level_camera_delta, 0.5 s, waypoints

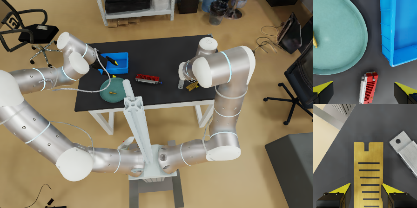R 270 980 709, 0 100 0, -60 0 80, 42. L -306 873 744, 49 85 18, 11 -27 96, 83. Camera 1036, -2 88 48, 100 2 0

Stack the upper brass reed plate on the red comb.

R499496502500500500458 L500500500500500500501
